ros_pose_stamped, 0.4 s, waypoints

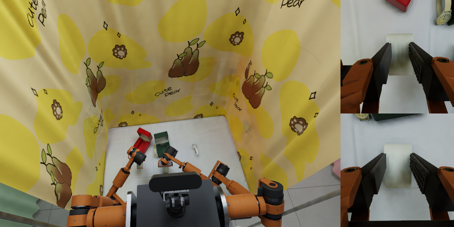R 400 42 57, 29 1 -96, 0 -100 -1, 35. L 425 219 116, 21 0 -98, 0 -100 0, 26. Camera -137 13 1481, 57 -2 -82, -8 -100 -3
right_pose: {position: {x: 0.3995, y: 0.0421, z: 0.0567}, orientation: {x: -0.989, y: -0.001, z: -0.146, w: 0.004}}
right_gripper: {position: 0.0346}
left_pose: {position: {x: 0.4250, y: 0.2192, z: 0.1159}, orientation: {x: -0.994, y: 0.001, z: -0.105, w: 0.002}}
left_gripper: {position: 0.0257}

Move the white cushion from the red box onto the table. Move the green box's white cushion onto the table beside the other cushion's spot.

right_pose: {position: {x: 0.3992, y: 0.0422, z: 0.0542}, orientation: {x: -0.989, y: -0.001, z: -0.146, w: 0.004}}
right_gripper: {position: 0.0559}
left_pose: {position: {x: 0.4248, y: 0.2193, z: 0.1158}, orientation: {x: -0.995, y: 0.001, z: -0.104, w: 0.002}}
left_gripper: {position: 0.0156}
